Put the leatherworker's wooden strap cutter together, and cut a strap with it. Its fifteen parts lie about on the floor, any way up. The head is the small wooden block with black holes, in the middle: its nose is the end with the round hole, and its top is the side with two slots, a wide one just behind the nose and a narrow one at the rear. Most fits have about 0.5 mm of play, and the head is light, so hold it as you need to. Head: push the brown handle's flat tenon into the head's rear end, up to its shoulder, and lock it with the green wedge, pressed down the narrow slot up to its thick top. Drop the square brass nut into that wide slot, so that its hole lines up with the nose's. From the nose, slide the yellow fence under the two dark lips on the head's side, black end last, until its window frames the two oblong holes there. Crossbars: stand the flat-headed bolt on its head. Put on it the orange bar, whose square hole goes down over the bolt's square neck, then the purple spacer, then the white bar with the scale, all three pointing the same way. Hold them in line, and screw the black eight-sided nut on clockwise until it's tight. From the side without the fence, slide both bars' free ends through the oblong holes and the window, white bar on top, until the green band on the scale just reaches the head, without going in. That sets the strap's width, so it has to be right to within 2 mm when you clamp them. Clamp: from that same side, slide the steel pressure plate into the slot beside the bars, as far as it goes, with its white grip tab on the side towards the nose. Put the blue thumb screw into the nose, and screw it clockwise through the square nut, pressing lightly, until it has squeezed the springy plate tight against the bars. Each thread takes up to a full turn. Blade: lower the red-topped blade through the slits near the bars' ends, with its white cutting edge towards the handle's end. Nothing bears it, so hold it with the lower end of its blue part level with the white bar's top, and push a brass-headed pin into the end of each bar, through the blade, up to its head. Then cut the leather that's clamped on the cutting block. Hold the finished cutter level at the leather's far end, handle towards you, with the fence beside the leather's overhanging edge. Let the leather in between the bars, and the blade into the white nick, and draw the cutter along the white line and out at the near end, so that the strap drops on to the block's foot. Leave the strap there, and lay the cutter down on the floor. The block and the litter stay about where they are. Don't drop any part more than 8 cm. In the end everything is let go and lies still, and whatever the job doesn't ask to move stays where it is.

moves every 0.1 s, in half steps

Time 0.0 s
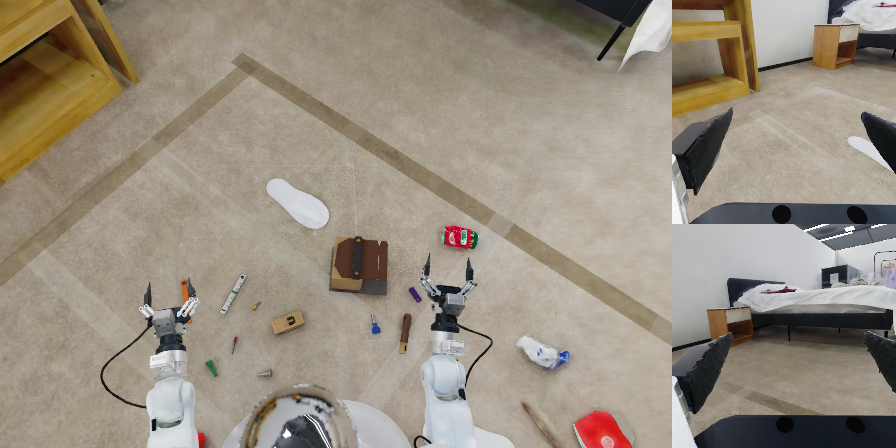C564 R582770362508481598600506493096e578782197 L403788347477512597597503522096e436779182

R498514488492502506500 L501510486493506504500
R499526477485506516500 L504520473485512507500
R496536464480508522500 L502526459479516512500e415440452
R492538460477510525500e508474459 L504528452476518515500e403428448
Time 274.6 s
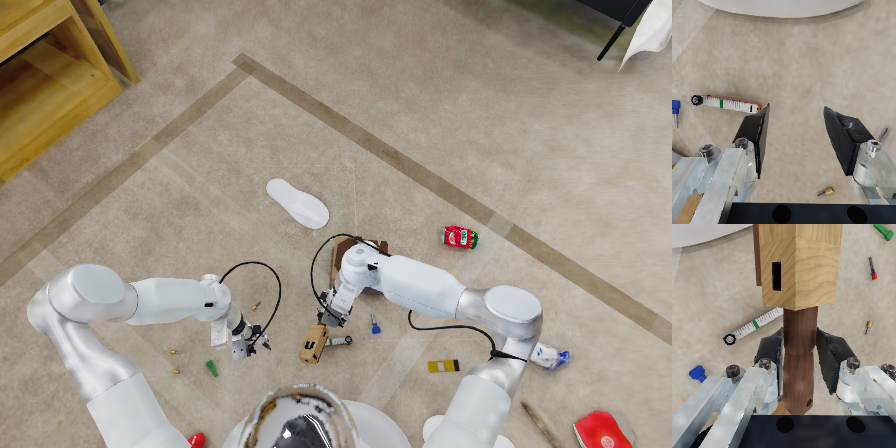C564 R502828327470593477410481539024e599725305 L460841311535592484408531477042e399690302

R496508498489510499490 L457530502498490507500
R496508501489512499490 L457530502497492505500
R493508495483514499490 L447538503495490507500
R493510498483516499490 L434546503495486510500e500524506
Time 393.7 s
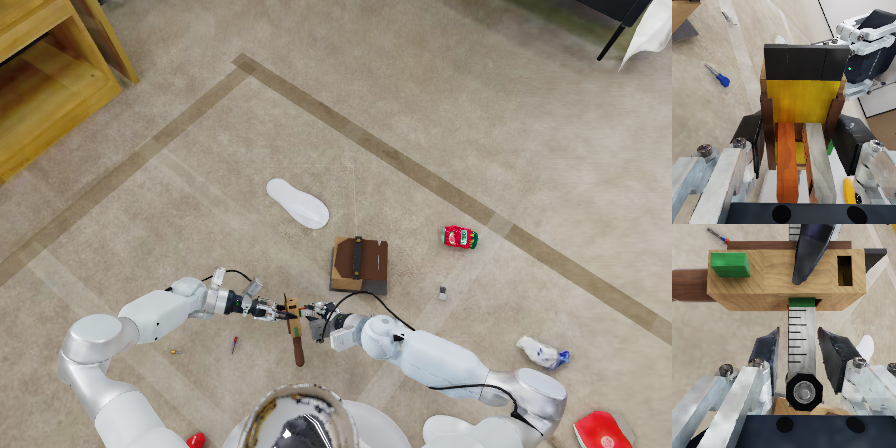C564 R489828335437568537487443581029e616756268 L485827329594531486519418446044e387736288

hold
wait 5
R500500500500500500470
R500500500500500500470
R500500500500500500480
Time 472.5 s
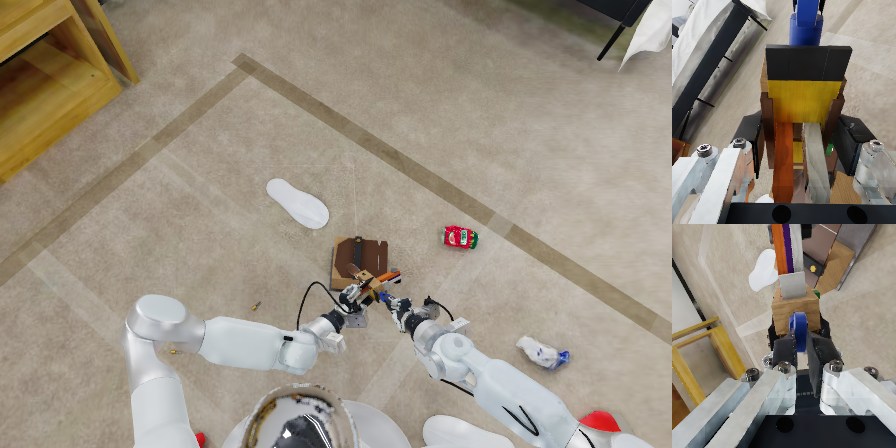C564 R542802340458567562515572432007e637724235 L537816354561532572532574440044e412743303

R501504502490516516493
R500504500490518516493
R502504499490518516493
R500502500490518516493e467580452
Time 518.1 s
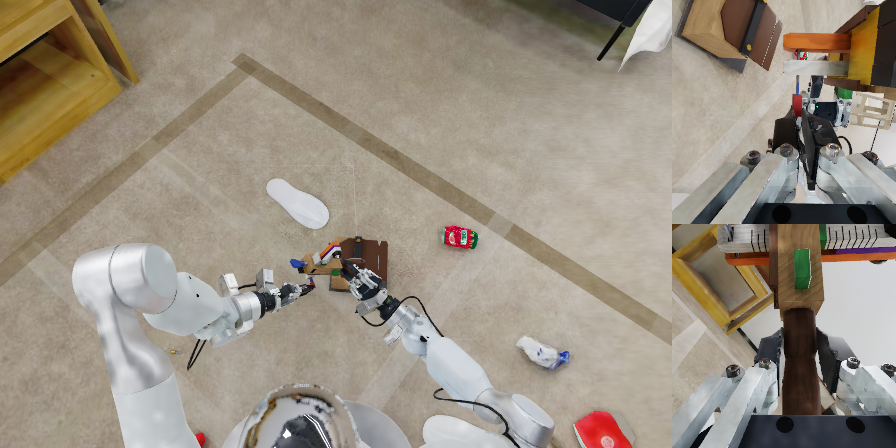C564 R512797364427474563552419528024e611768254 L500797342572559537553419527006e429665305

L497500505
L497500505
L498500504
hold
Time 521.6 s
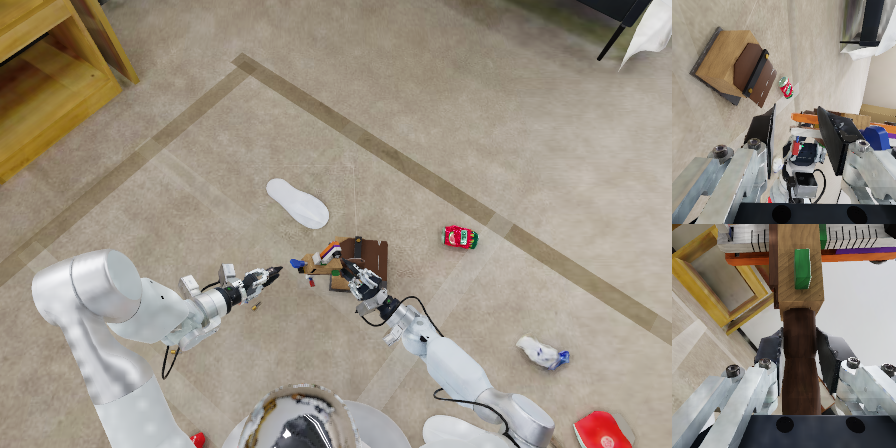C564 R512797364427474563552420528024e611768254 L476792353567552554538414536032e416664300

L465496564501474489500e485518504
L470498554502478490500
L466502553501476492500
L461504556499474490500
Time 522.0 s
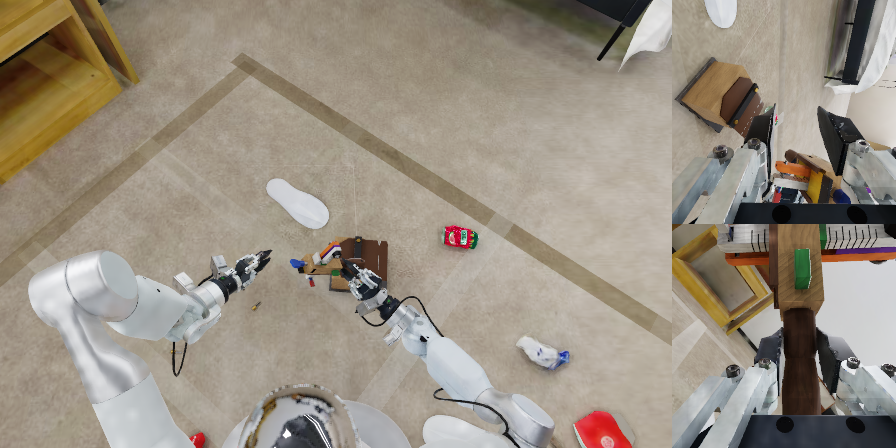C564 R512797364427474563552420528024e611768254 L469791365559547565524412541032e412668301

L469502544501480492500
L467506544499478490500
L460508552498472488500e464530494
L467508541499478493500e465524493
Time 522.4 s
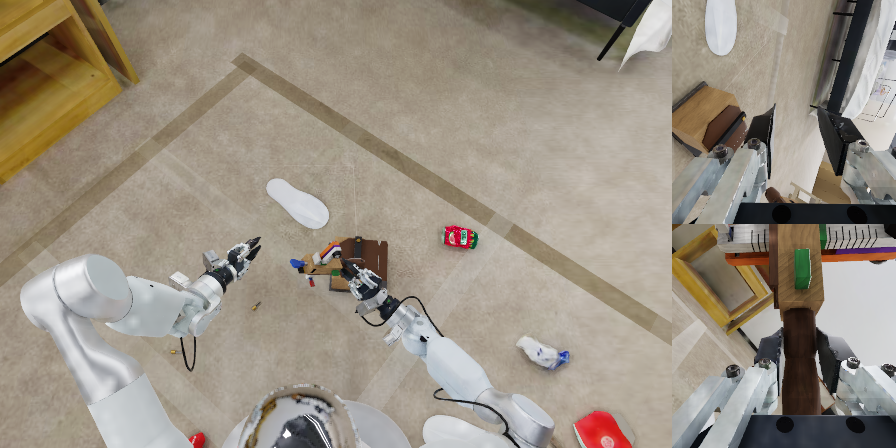C564 R512797364427474563552420528024e611768254 L461793375550544574511412545032e407673301

L467508538498478491500
L455514543497472490500
L465510533499478493500
L462512527496478493500
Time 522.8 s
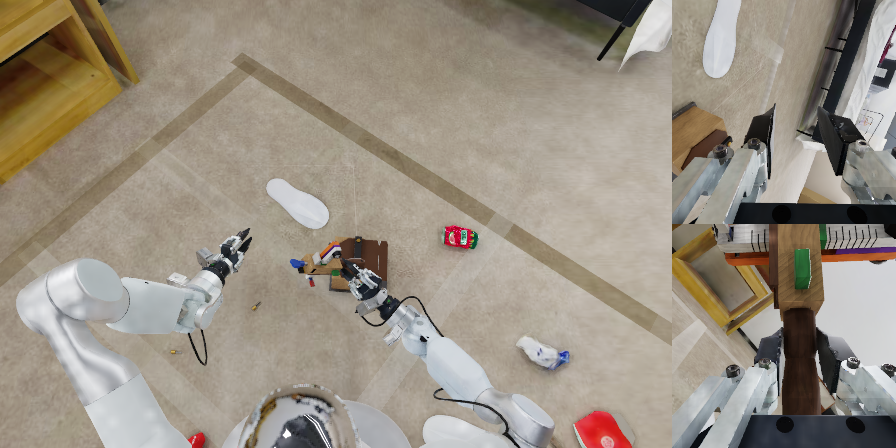C564 R512797364427474563552420528024e611768254 L453795383539543581497412548032e403678300

L449518533494472490500
L460514527496480493500
L460516524498480494500
L447522527495472491500
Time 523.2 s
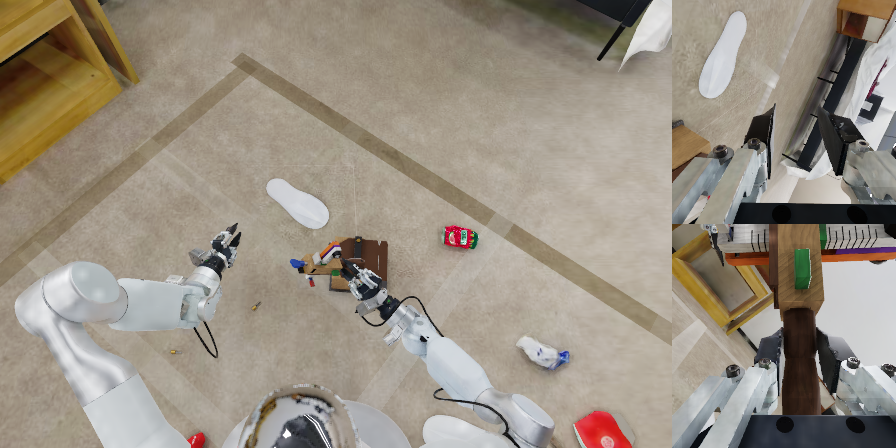C564 R512797364427474563552420528024e611768254 L445798388529544585486414549032e400681300

L459518519496478493500
L459518517496478493500
L445526515492472491500
L457522511495480494500
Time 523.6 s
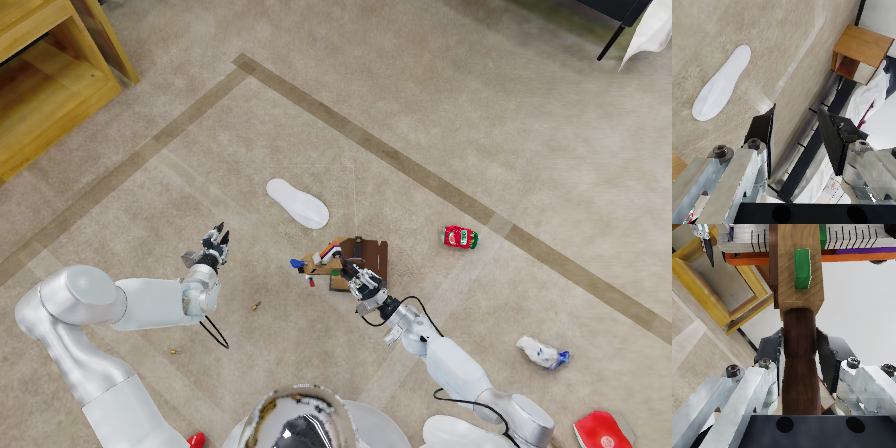C564 R512797364427474563552420528024e611768254 L433804392514547587470418549032e397686299

L460520508495480494500
L446530504492472491500
L457524505495480494500
L457526502495480494500
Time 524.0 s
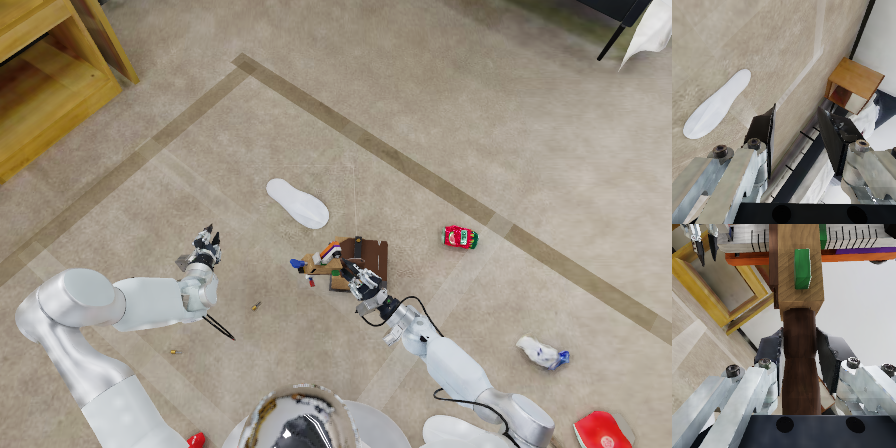C564 R512797364427474563552420528024e611768254 L423809393503551586458422547032e395689299

L444532503492472491500
L456526501494478492500
L459524498495480494500
L448534492491474492500
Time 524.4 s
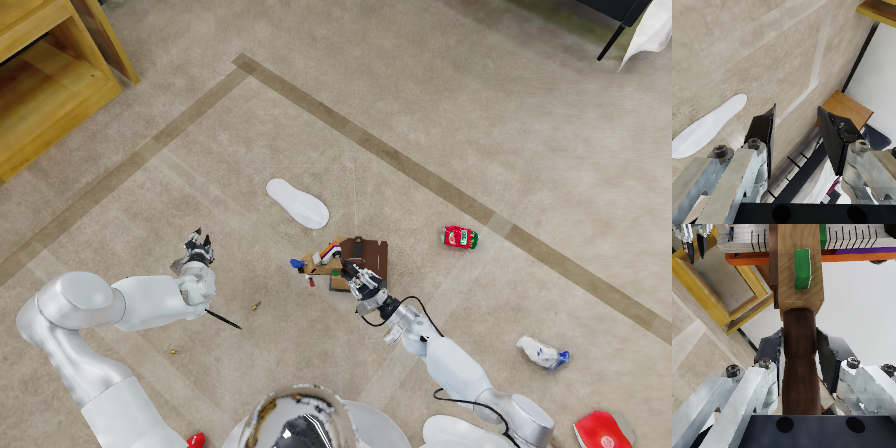C564 R512797364427474563552420528024e611768254 L414814394493555583447427543032e394693299

L458530491492480494500
L460526490494480492500
L452536480491474489500
L460530484492480494500e500510503
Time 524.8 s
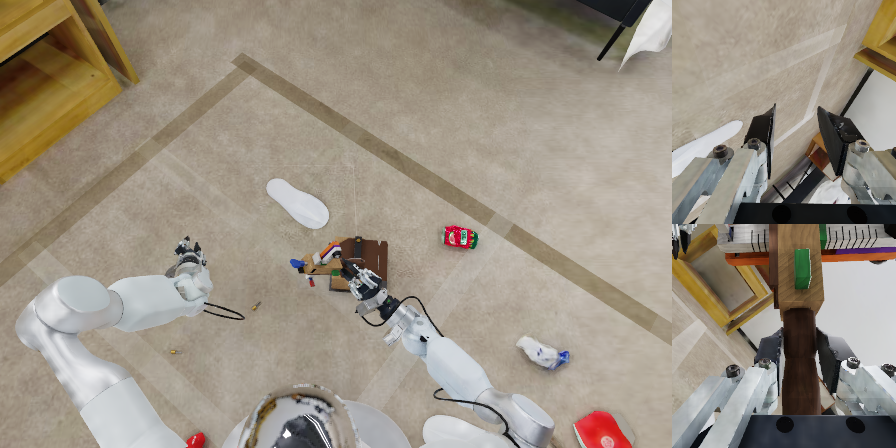C564 R512797364427474563552420528024e611768254 L403822390481562576435434537032e391697297

L461530486492480494500e503510503
L455536481491474492500
L460530481492480494500
L463530479494480492500
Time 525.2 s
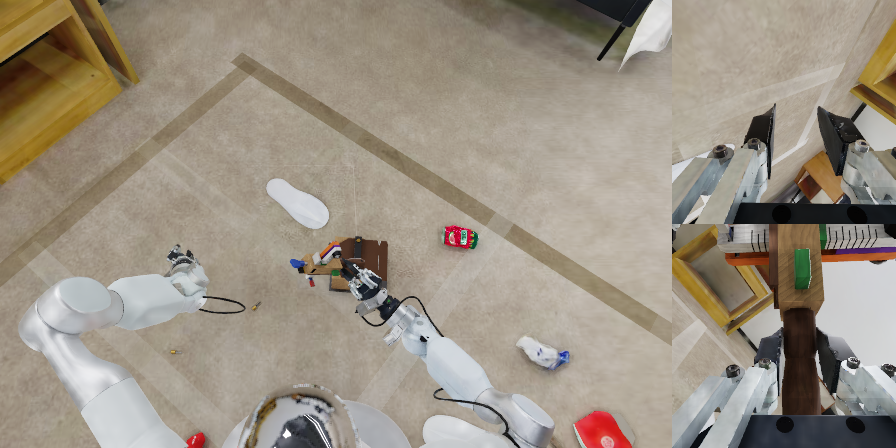C564 R512797364427474563552420528024e611768254 L394829386473567569426440530032e391699297

L455536472491472489500
L466532476492480494500
L469528476492480494500
L466538463489474491500
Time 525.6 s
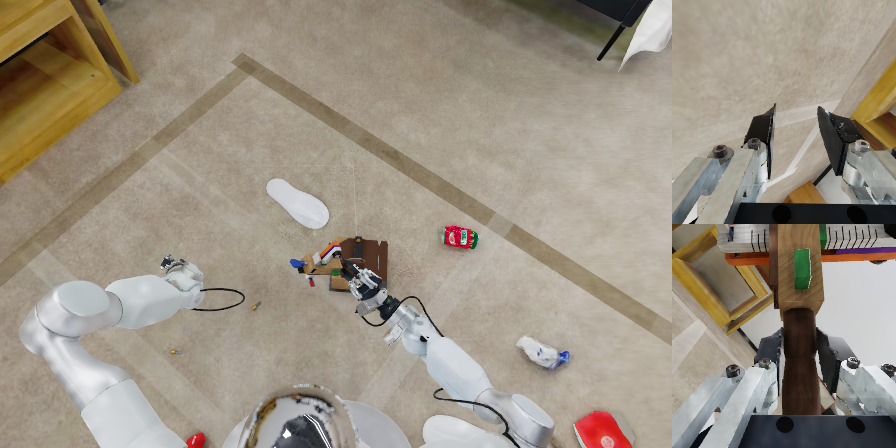C564 R512797364427474563552420528024e611768254 L386836380467574559418447521032e389702296

L471528472494480492500
L473528471492480491500
L468536462490474488500
L473528471492480494500
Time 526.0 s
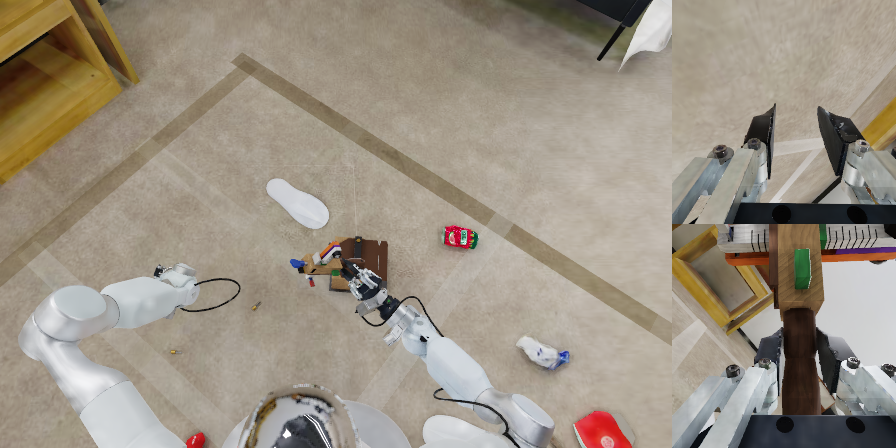C564 R512797364427474563552420528024e611768254 L379843373463580548412453510032e387706295

L473528468492480494500
L473536460491472489500
L476528468494480492500
L480526467492480491500
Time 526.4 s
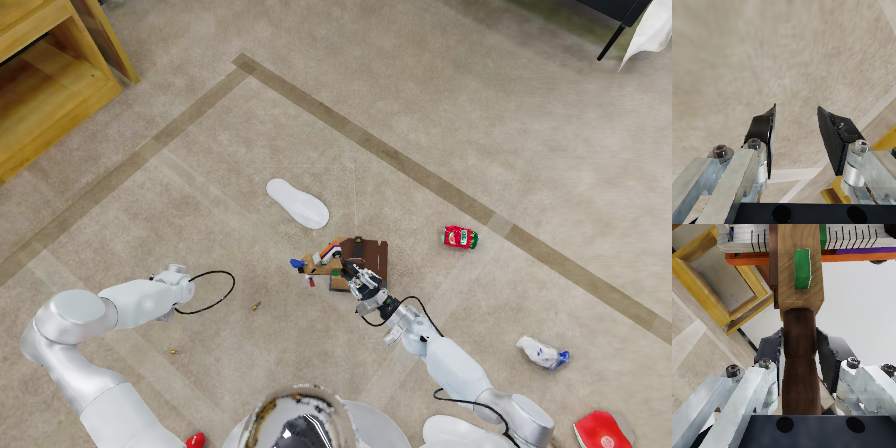C564 R512797364427474563552420528024e611768254 L374849366462584539409458500032e386709294

L481534453488472486500
L483524467494480492500
L485518473495484494500
L491522468492480491500
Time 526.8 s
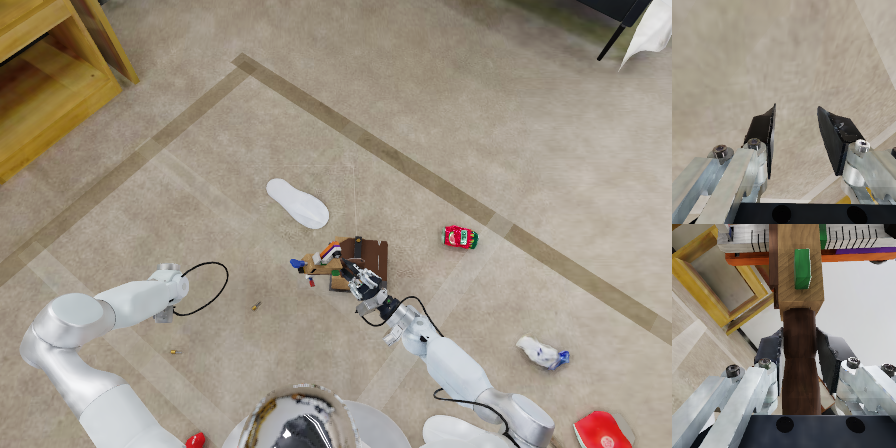C564 R512797364427474563552420528024e611768254 L371855358463589526407466486032e385711292

L486522465494480492500
L492514481496488495500
L494510484496490495500
L497510484498490494500
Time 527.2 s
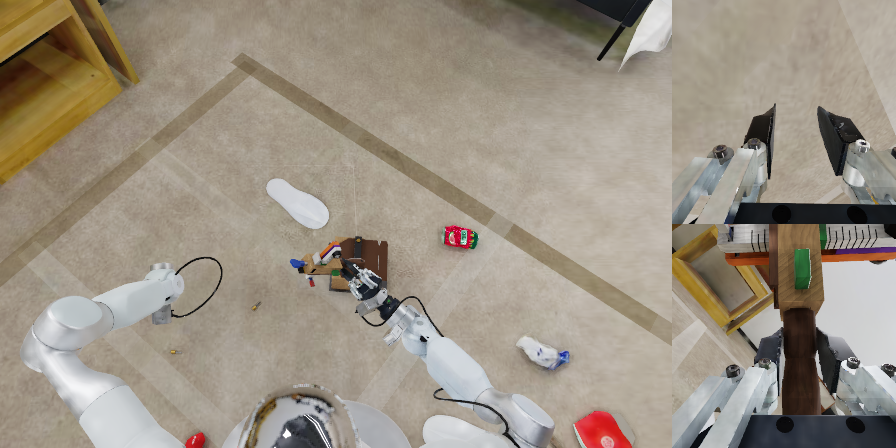C564 R512797364427474563552420528024e611768254 L369859353465591520407469478032e384713291

L496512483498490494500
L496510483497492497500
L497508487497492497500
L497508487497492497500
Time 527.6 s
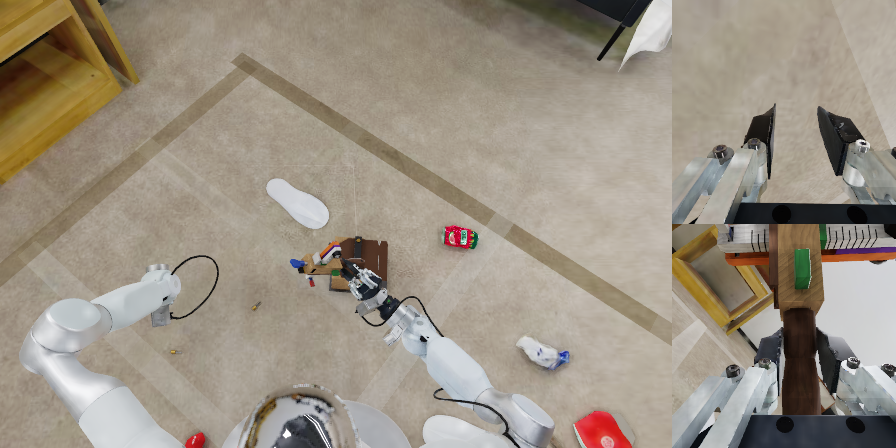C564 R512797364427474563552420528024e611768254 L368861349466593516408471473032e383714290

L495508488497494497500
L498508488497494497500
L498504494
hold
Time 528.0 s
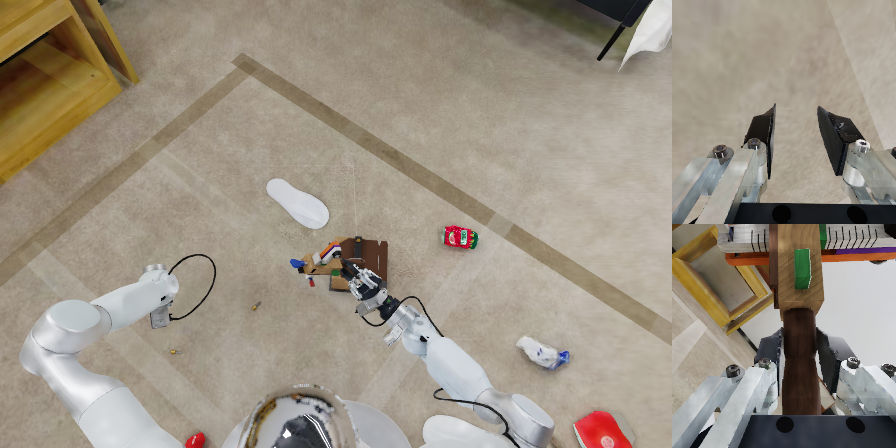C564 R512797364427474563552420528024e611768254 L367862348467593514409472471032e383715290

hold
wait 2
L498512476495486494500
L497524453491472487500
L492526447490466485500
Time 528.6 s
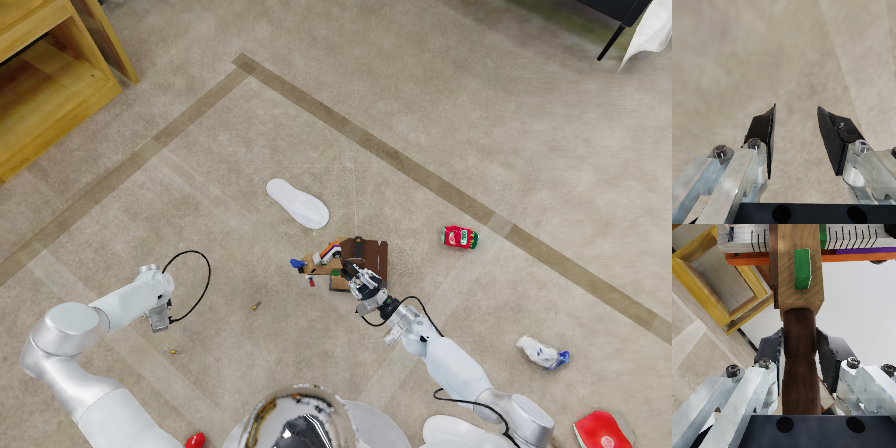C564 R512797364427474563552420528024e611768254 L367865341472596505411477460032e382717288

L493522451493466485500
L497520456493468485500
L495520451493468485500
L496516459493466485500
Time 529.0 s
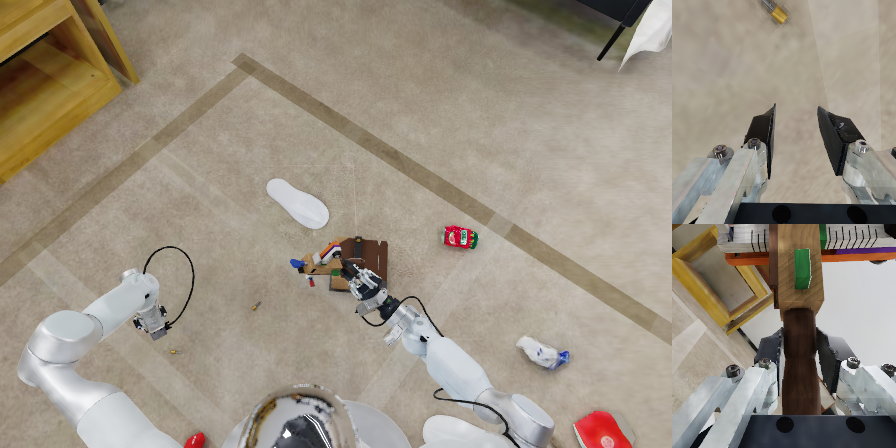C564 R512797364427474563552420528024e611768254 L367870331483598495420483443032e380720285

L498514460494466484500
L500510469496468485500
L501508467496466485500
L504504473498466486500
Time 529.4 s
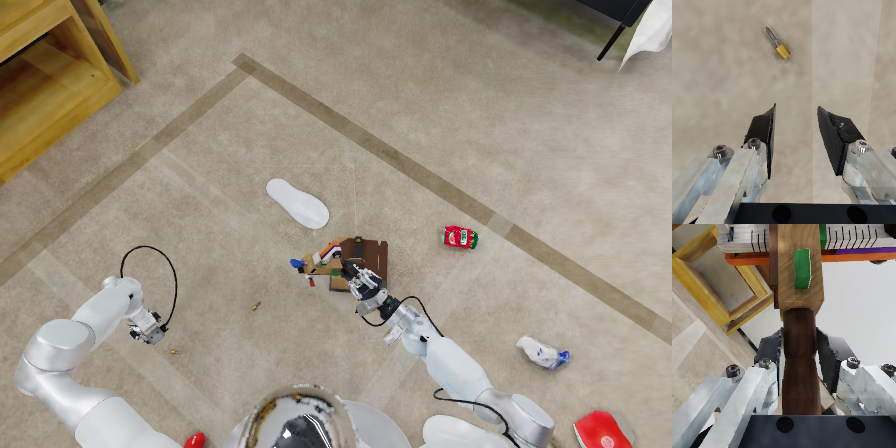C564 R512797364427474563552420528024e611768254 L368873322499599489437490423032e377723281

L501504473498466486500
L505506475498466486500
L507508481498466486500
L510510487500466484500
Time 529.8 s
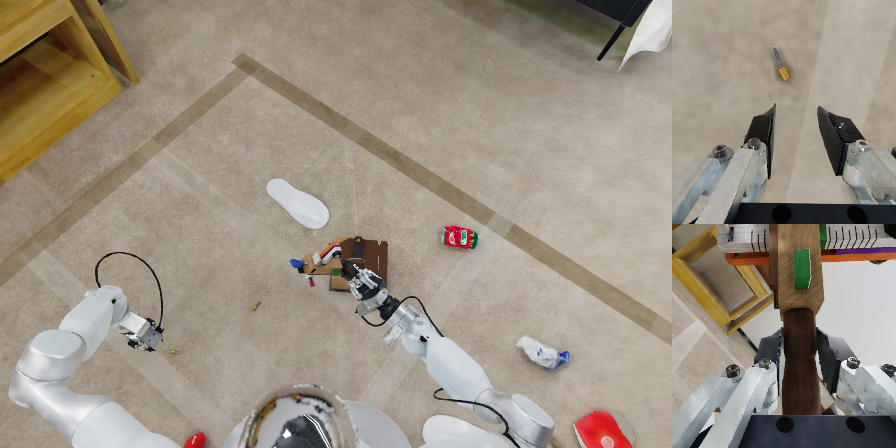C564 R512797364427474563552420528024e611768254 L370874317512599489455495411032e375725277

L509512492502468487500
L503508495502482493500
L504506499500484494500
L511506504502480490500
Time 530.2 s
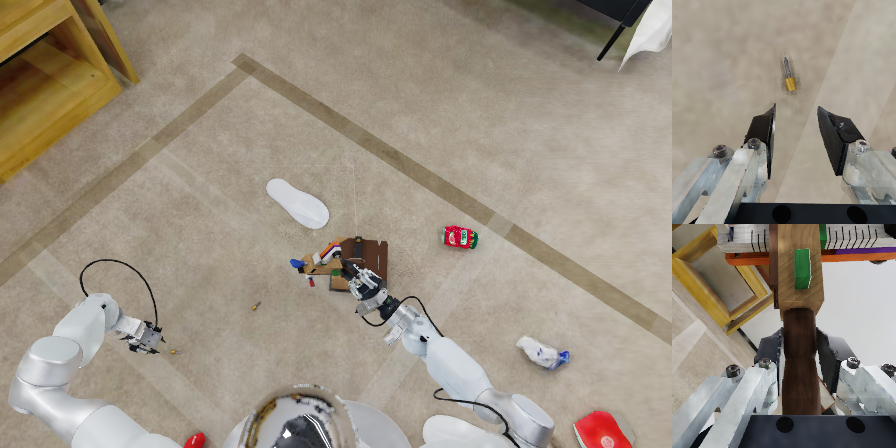C564 R512797364427474563552420528024e611768254 L373876316522597493473500404032e374728274

L509510498502478490500
L502506496502486496500
L503506497502488496500
L514506501502482493500
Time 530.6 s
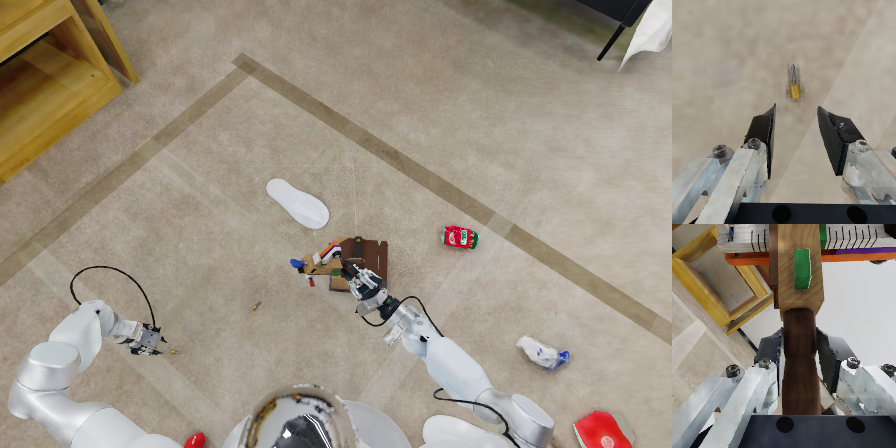C564 R512797364427474563552420528024e611768254 L374877316527596498486502401032e373730272

L507506496500486494500
hold
hold
hold
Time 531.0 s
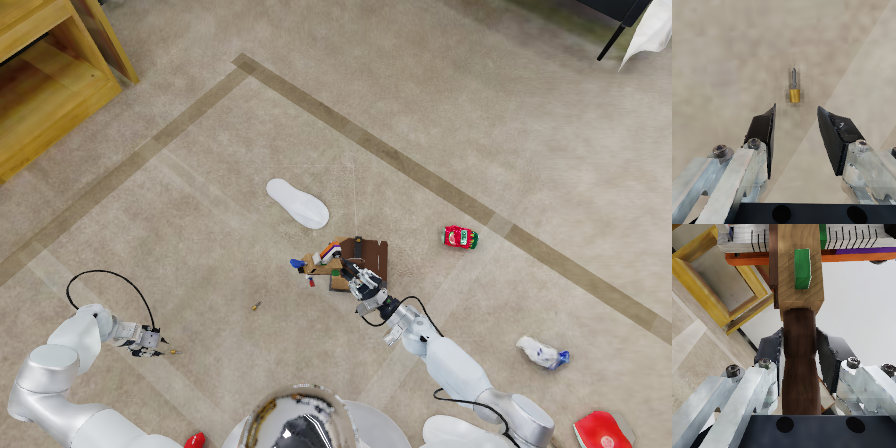C564 R512797364427474563552420528024e611768254 L375878315529596499490502401032e374731272

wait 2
L504524499500498500500
L507548499500494500500
L509552495
L503542497
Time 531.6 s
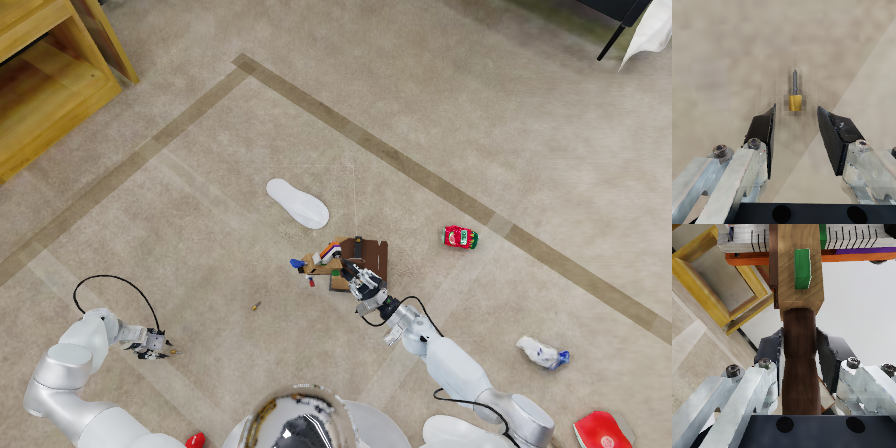C564 R512797364427474563552420528024e611768254 L376886315529596500492502400032e377737274

L498528501
L501520502
L501510504500500500468
L501504502500500500468
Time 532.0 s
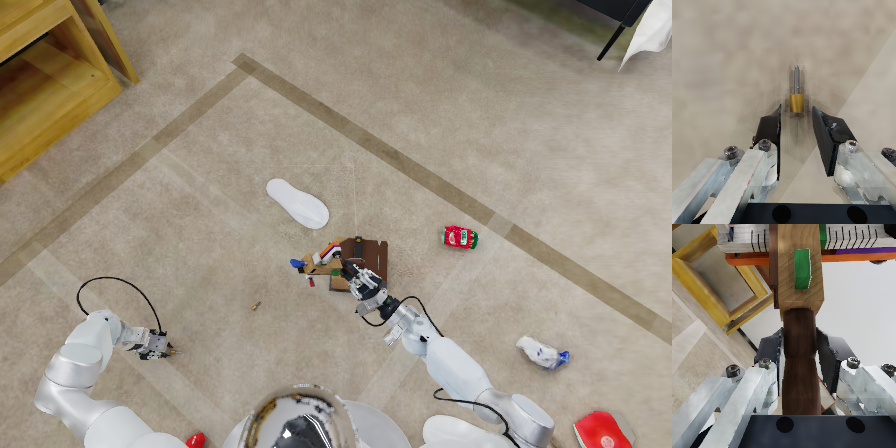C564 R512797364427474563552420528024e611768254 L376889315529596500493502400017e379741275

L501500502500500500477
L502500499500500500491
L502500499500500500491
L500500500500500500491
